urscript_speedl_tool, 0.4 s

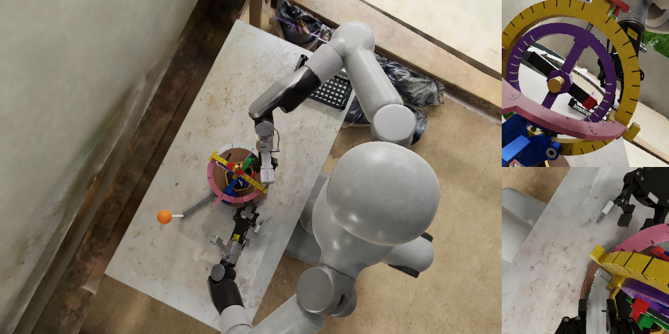R 49 1219 142, 4 84 -54, -100 1 -5, 20. L -8 1290 20, 36 10 93, 82 -52 -26, 35. Camera 1434, 0 99 13, 100 0 0

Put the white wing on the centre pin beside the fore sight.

speedl(in_tool([0.004, -0.006, 0.002, -0.01, -0.01, 0.00]), a=5) # right
rq_move(136) # right
speedl(in_tool([-0.007, 0.001, -0.018, 0.06, -0.02, 0.02]), a=5) # left
rq_move(193) # left
